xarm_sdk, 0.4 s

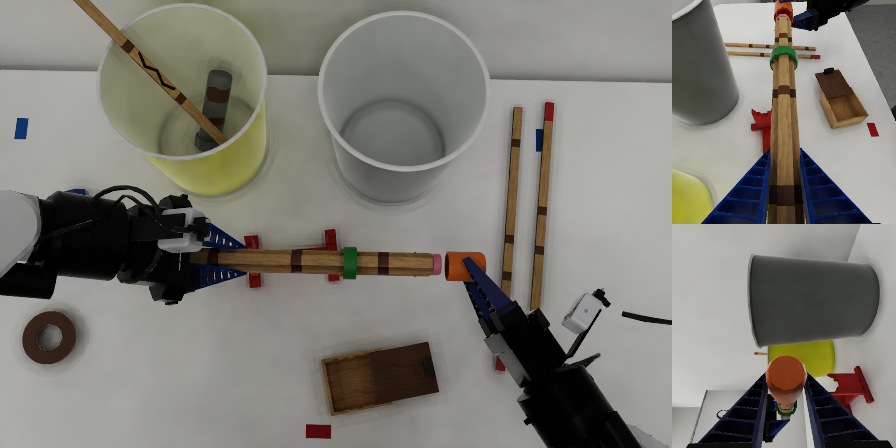R 345 -176 170, 87 49 1, 0 1 -100, 37. L 349 102 172, -1 -82 -57, -100 1 0, 28. Camera 183 -17 1034, 24 0 -97, 1 -100 0
right.set_servo_cartesian([345.1, -176.3, 170.0, -89.6, 0.4, -60.9])
right.set_gripper_position(303)
left.set_servo_cartesian([349.1, 102.1, 172.0, -179.7, -55.4, -90.9])
left.set_gripper_position(229)

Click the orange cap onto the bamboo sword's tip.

right.set_servo_cartesian([345.9, -164.7, 170.5, -89.7, -0.1, -61.4])
right.set_gripper_position(191)
left.set_servo_cartesian([349.4, 102.0, 172.3, -179.7, -55.4, -90.8])
left.set_gripper_position(97)
